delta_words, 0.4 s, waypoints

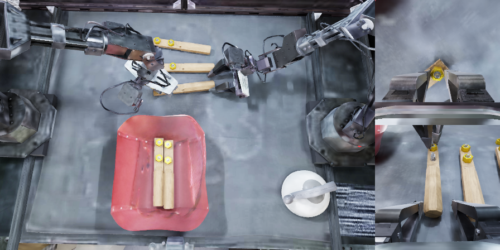R 77 809 396, -85 53 -8, -9 1 100, 40. L -89 795 367, 0 100 -2, -83 1 56, 17. Camera 831, 0 95 30, 100 0 0

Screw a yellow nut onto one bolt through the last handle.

R near 3 tipaway 0 close 1 L left 3 down 7 near 1 cw 23 tipleft 1 close 17
